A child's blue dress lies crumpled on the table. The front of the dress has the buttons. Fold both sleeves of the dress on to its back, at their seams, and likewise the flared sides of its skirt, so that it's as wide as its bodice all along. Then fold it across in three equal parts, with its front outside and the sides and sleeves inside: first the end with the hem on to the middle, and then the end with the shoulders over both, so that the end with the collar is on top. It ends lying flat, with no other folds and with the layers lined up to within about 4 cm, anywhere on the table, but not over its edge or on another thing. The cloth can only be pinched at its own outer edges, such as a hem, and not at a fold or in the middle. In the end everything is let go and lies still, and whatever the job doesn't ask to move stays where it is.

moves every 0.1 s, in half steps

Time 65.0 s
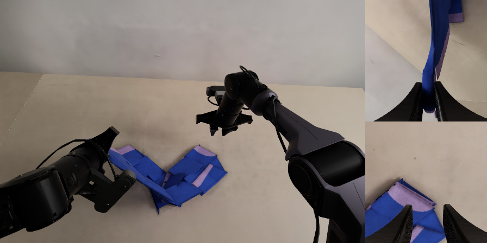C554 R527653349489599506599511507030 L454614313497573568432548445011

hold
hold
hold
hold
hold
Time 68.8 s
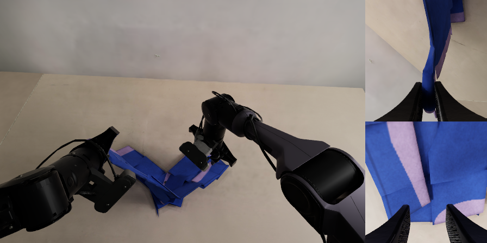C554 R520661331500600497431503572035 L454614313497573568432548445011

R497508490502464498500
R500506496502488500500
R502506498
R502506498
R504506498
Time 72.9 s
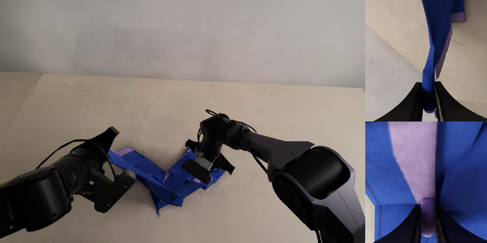C554 R519675330500600500419499558012 L454614313497573568432548445011

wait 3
R504488500500502502490 L500500504500500498490
R504476500502504504490 L503500508498500496490
R506444502509506511490 L503500516495502492490
R508416501513508517490 L510500523493504488490
R510390505518512523490 L517496535493508483490
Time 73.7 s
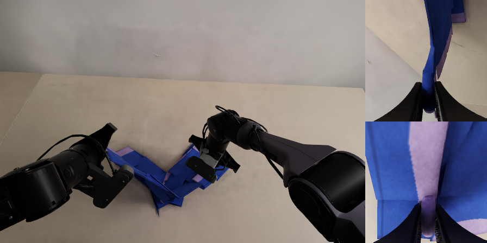C554 R521665330495600506420492560012 L453615315499575566434549443011

R511376507520514525490 L523494542492510479490
R507372517522516526490 L530492556490512475490
R506372526524516528490 L535490566488512471490
R505376538524518530490 L540484579485514465490
R502376550524520530490 L543480589485516461490
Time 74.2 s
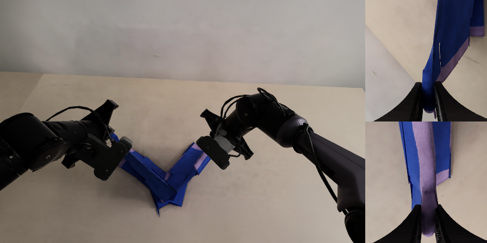C554 R523640335479594525431467564012 L456614327516581557440554441011

R499376562525520532490 L543472597483514461490
R495374569527520534490 L544464603481512461490
R492378575522514528490 L540452605486508471490
R488378579518510523490 L534446604489506483490
R486384581513504519490 L530436602493504490490
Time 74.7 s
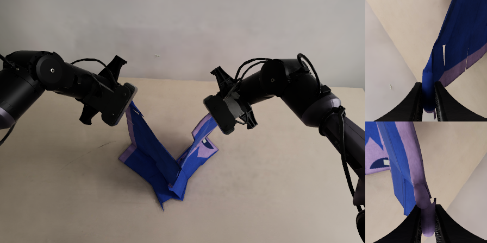C554 R523615351466584543445445563012 L464606349535581547447558438011

R486398581507500516490 L524428601497504492490
R486402579511498517490 L519420597507502487490
R484400577516500521490 L517414593517500481490
R485396571522500526490 L514412585522498476490
R487392567524502530490 L512410577524498474490
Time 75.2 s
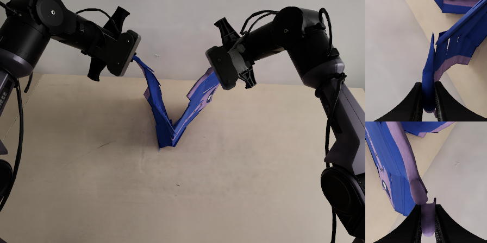C554 R520594368457573553453431555011 L468589369542573554453568444011

R490400557524502530490 L509418564522498474490
R493408547524500528490 L504426552518498477490
R495424537520500525490 L503438542516500479490
R494434531518498523490 L503448534513500481490
R494452521511498517490 L502464524509500485490
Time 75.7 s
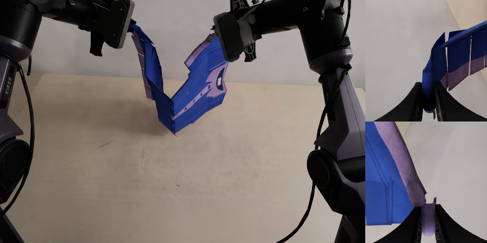C554 R520578378447556564464417543011 L469577379550560562463580453011

R495466512507498514490 L499474518507500489490
R494482504503498510490 L499484510503500492490
R496488500501500508490 L499488508502500494490
R496490498500500506490 L498492506
R496492500 L498494504
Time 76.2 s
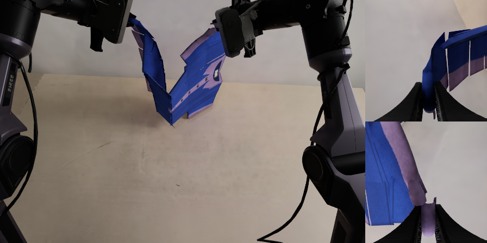C554 R520577379445553565466415541011 L469575380551558563464581454011

R496488500500500506490 L498494504
R496488498502500506490 L498494504
R498490498 L500494502
R498494500 L500496502
R500492500
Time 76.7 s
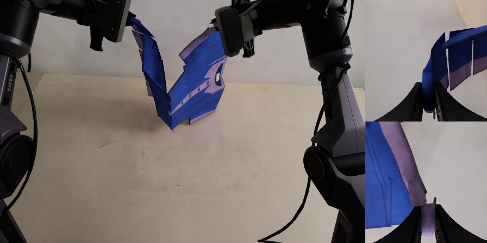C554 R519576379444552564468415541011 L469574380552557563466582454011

R500492500
R500494500
R502494500
R500496500
hold
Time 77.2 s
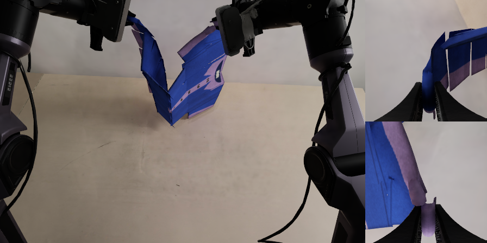C554 R519576379444552565468414541011 L469574380552557563466582454011

hold
hold
hold
hold
hold
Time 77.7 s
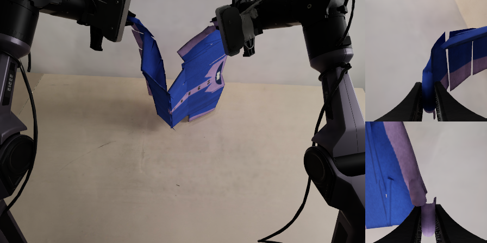C554 R519576379444551565468414541011 L469574380552557563466582454011

hold
hold
hold
hold
hold
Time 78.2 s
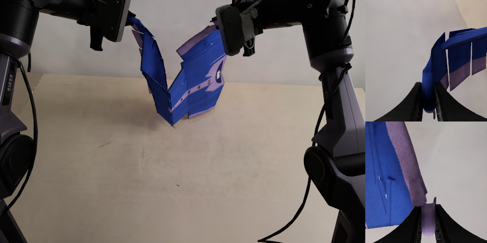C554 R519575379444551565468414541011 L469574380552557563466582454011

hold
hold
hold
hold
hold
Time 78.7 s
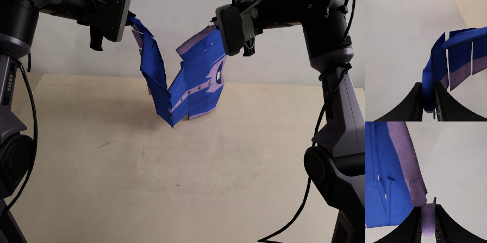C554 R519575379444551565468414541011 L469574380552557563466582454011

hold
hold
hold
hold
hold
hold
